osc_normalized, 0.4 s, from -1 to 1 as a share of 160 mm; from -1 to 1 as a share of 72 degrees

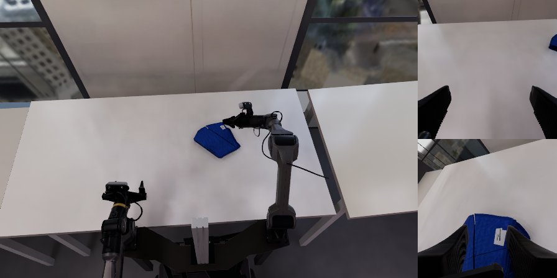R 504 -140 92, 36 82 -45, 50 -58 -65, 44. L 174 282 143, 90 -3 -44, -3 -100 -1, 100. Camera -320 -13 1200, 55 -3 -84, -5 -100 0

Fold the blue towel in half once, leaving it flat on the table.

[-0.046, -0.096, 0.101, 0.001, -0.006, 0.000, -0.21, 0.000, 0.000, 0.000, 0.000, 0.000, 0.000, -1.00]
